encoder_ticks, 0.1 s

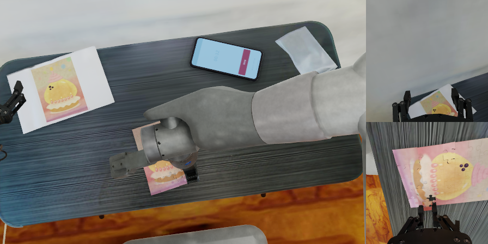R joints 102 5 -126 -96 80 59 17, 319 -14 22, 0 -14 -99, 100 10 -1, 14. L joints 4 12 -30 -126 0 49 -48, 460 317 233, 93 -25 -28, -27 -96 -1, 70. Camera 144 27 964, 28 -3 -96, -12 -99 0
3204,2104,610,950,2959,2725,2242,14,2094,2180,1711,618,2046,2601,1500,70

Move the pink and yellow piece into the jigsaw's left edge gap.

3226,2119,596,940,2994,2725,2216,10,2094,2180,1711,618,2046,2601,1500,70
